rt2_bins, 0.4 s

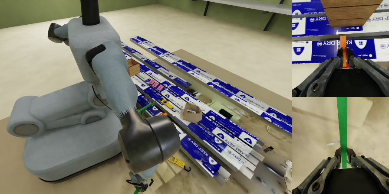R -23 -515 72, -14 -7 -99, 50 -87 -1, 18. L 153 594 130, 51 10 -86, 22 -98 1, 9. Camera -43 -671 973, 29 64 -71, 91 -41 0

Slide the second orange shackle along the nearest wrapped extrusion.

0 128 128 128 128 128 128 253 136 97 129 128 128 128 255
